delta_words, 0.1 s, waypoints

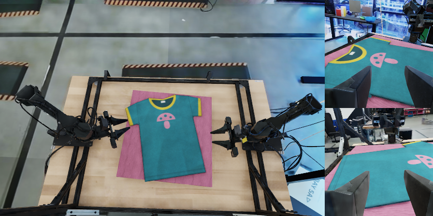R 234 835 247, -99 13 -3, -2 8 100, 37. L -162 835 309, 93 12 34, 35 -10 -93, 36. Camera 1034, 0 90 43, 100 0 0

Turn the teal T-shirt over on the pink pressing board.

R left 2 down 3 near 7 tipaway 0 close 1 L right 5 down 3 near 10 cw 1 tipleft 1 open 1
